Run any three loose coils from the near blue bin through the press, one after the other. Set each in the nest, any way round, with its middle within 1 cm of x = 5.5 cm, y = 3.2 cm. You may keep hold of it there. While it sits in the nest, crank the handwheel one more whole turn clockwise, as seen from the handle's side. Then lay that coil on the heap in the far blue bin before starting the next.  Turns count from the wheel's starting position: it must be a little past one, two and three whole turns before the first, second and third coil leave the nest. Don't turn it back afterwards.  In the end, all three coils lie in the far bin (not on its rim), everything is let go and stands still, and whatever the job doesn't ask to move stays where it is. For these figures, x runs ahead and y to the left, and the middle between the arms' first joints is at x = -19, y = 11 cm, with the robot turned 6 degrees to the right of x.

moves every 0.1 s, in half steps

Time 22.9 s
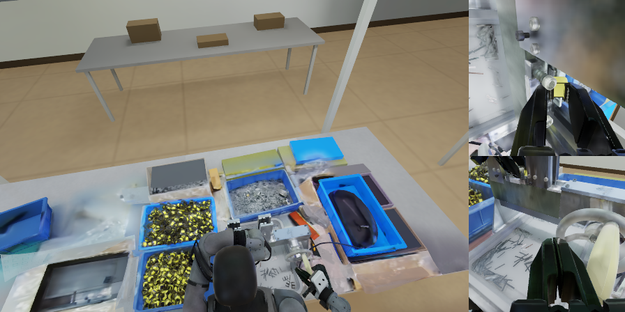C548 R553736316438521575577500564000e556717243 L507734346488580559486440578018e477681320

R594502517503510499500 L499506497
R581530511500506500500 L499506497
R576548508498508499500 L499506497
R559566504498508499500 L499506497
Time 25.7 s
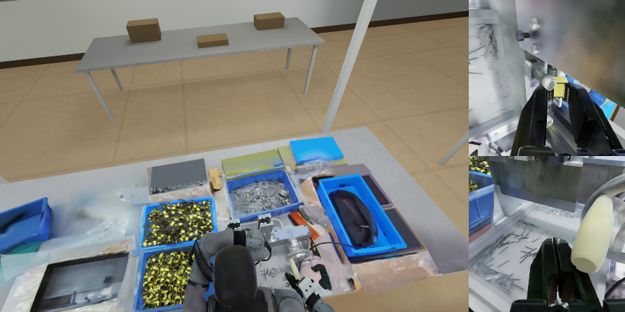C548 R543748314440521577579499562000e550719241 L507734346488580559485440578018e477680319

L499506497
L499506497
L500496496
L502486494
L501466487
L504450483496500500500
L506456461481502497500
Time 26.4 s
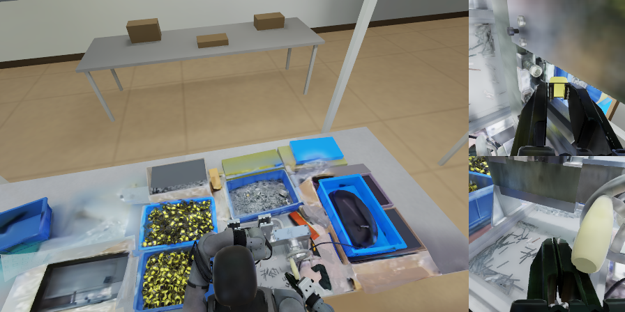C548 R543748314440520577579499561000e550719241 L507728344487580559485440578018e477677317

L506468442468502494500
L503488421456502491500
L501502408452502490500
L486516410453500492500
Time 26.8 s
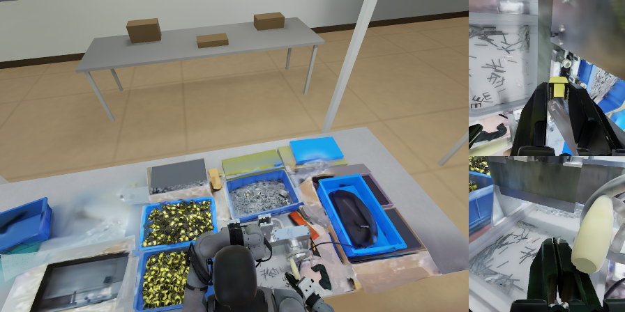C548 R543748314440520577579499561000e550719241 L507726333492592539482460590018e474672315

L471520415459498493500
L435522435471492493500
L407524448480488494500
L385522460486486496500
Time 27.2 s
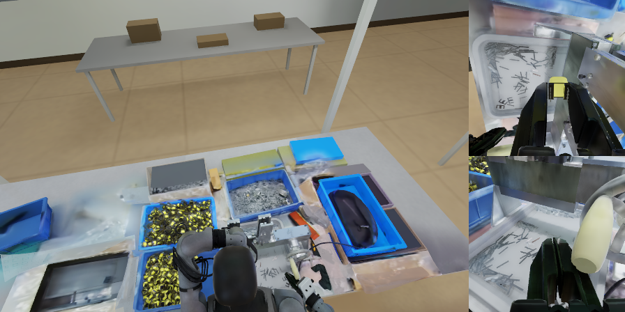C548 R543748314440520577579499561000e550719241 L494729324495597524472476593018e459672315

L382522465490484496500
L377516485498476496500
L375512503505470496500
L372508523509464496500
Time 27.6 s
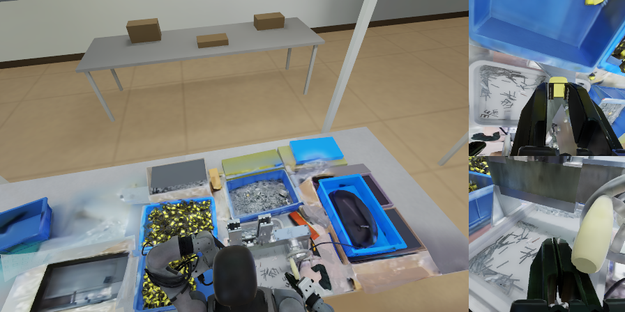C548 R543748314440520577579499561000e550719241 L472731323497598522452479585018e436676307

L371508534511460498500
L372510549508460495500
L375508563507460493500
L372504575507460493500
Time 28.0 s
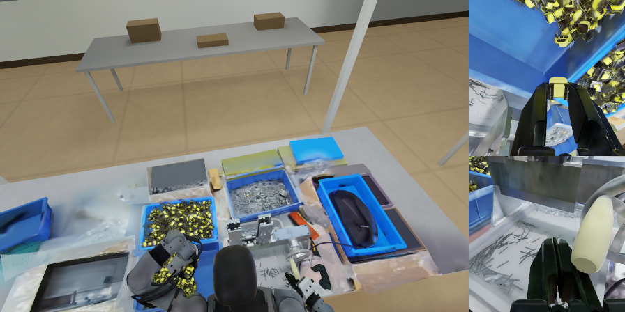C548 R543748314440520577579499561000e550719241 L450734330497597522428483568018e424685297

L368500584508458495500
L361502585507454497500
L364502584506454494500
L367498586509456494500
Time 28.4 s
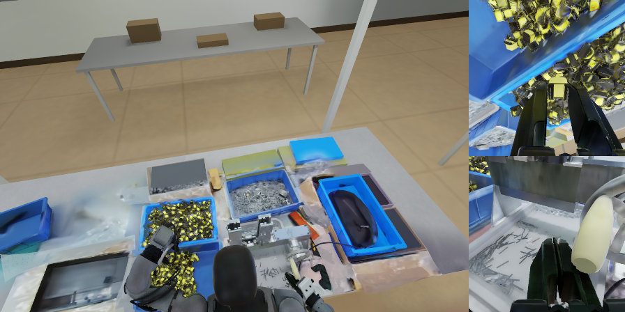C548 R543748314440520577579499561000e550719241 L427735344497597524411486544018e423686296

L366510576504456493500
L387532563498466496500
L410540559499474497500
L446538556503488499500
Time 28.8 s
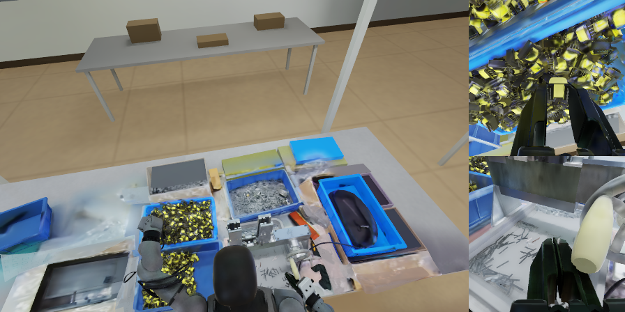C548 R543748314440520577579499561000e550719241 L410742356496598521404490527018e429687307

L465530551506494502500
L481524533506498502500
L489522521
L495514511
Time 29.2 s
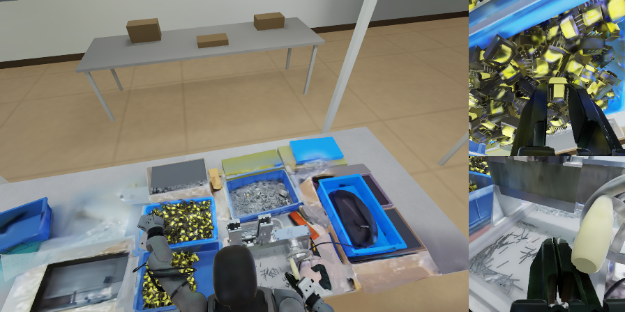C548 R543748314440520577579499561000e550719241 L406748360494597522404488526018e433694314

L504510512
L504502509
L505500508
L505500508502502501514e507492504
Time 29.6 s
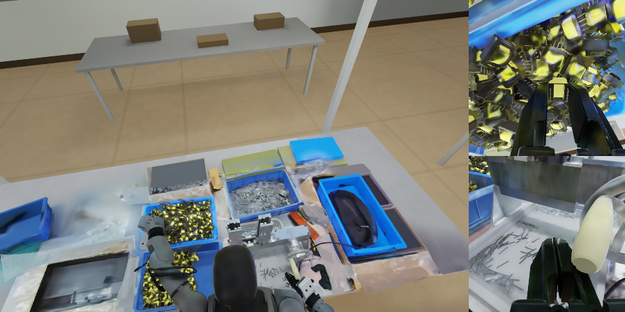C548 R543748314440520577579499561000e550719241 L406749361495597523404489525020e433695314

L505500508502502501511
L502498504500500500506
hold
hold
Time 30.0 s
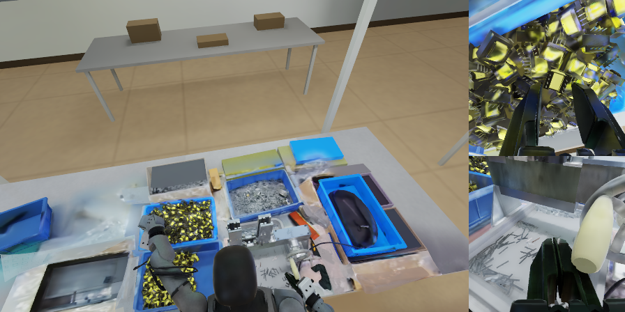C548 R543748314440520577579499561000e550719241 L406749362494597523404488525028e434695315

hold
hold
hold
hold
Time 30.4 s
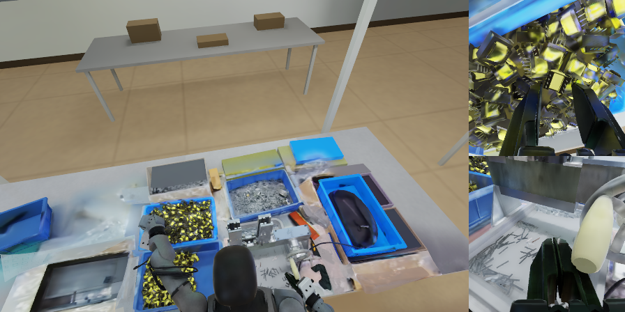C548 R543748314440520577579499561000e550719241 L406749361494597523404488525028e434695315

hold
L504488498
L503478495
L505466482503494499500
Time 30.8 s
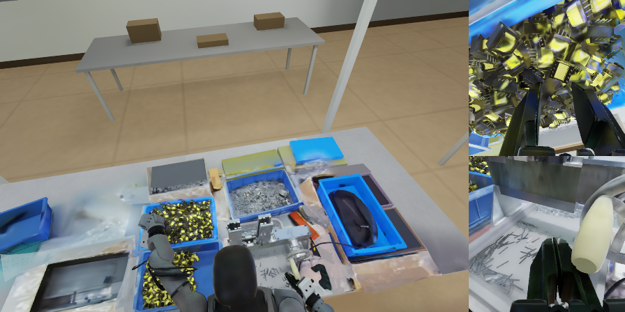C548 R543748314440520577579499561000e550719241 L407745362496597525404489525028e433692313

L502458471504488500500
L522468447512466493500
L542486434517450487500
L560500417513438480500
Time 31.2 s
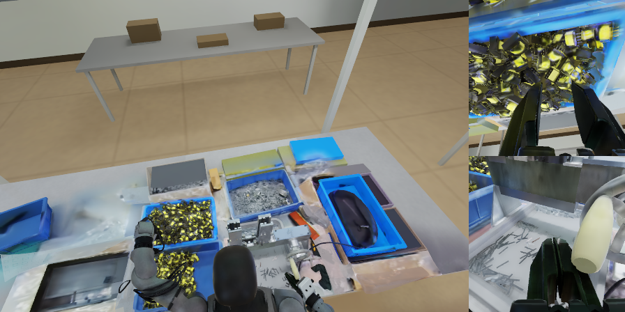C548 R543748314440520577579499561000e550719241 L407740351490594533400491497028e425685299

L575498422510440478500
L575498422493440474500
L571500422477440469500
L565504420463440465500
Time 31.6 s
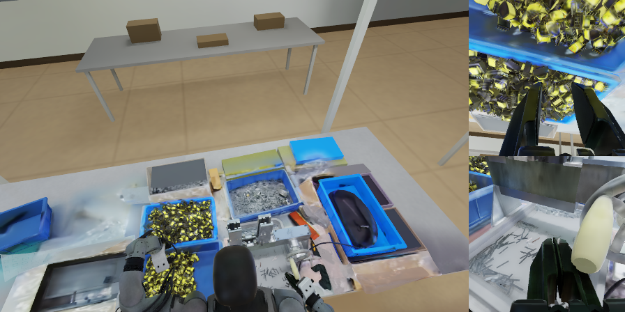C548 R543748314440520577579499561000e550719241 L417740337492597525409503458028e419689284

L556506415460438463500
L554510418457440463500
L550512421458444466500
L543528440457460475500
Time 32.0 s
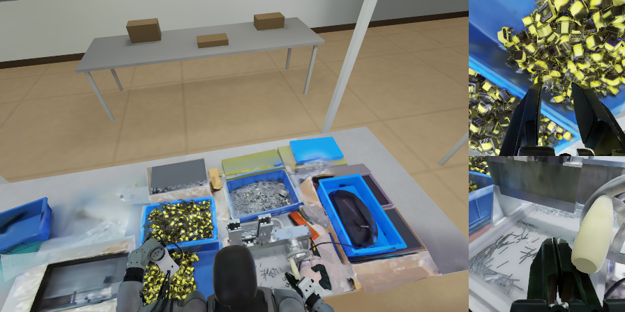C548 R543748314440520577579499561000e550719241 L425742323508600501432506427028e419692279

L532544454455476481500
L519544474464490489500
L510534485475496494500
L504518493488498497500
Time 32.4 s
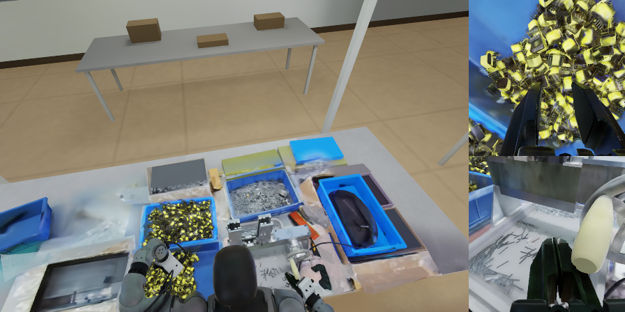C548 R543748314440520577579499561000e550719241 L429749318515597482438495422028e419690283

L505506496495500497500
L504500498
L504500498
hold
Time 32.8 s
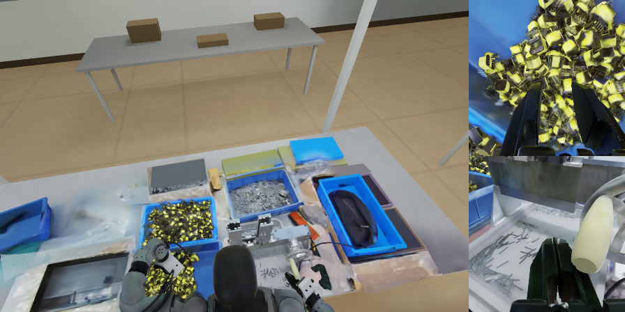C548 R543748314440520577579499561000e550719241 L429750318515597481438494422028e419690284

hold
hold
hold
hold
